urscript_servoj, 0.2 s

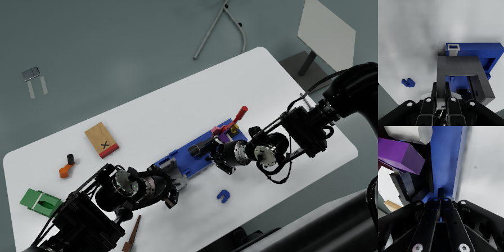R joints 81 -12 -28 95 60 -27 17, 357 -23 37, 41 39 -83, -88 -9 -47, 0. L joints -76 42 13 -95 -60 19 27, 319 122 87, 5 -50 -86, 100 9 0, 14. Camera 136 167 847, 40 -20 -89, -45 -89 0
servoj([1.4139, -0.2038, -0.4839, 1.6586, 1.0405, -0.4755, 0.2923]) # right
rq_move(255) # right
servoj([-1.3340, 0.7337, 0.2279, -1.6526, -1.0429, 0.3251, 0.4782]) # left
rq_move(214) # left

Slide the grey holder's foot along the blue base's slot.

servoj([1.4138, -0.2020, -0.4880, 1.6577, 1.0405, -0.4800, 0.2901]) # right
servoj([-1.3350, 0.7335, 0.2293, -1.6526, -1.0454, 0.3253, 0.4764]) # left
rq_move(255) # left
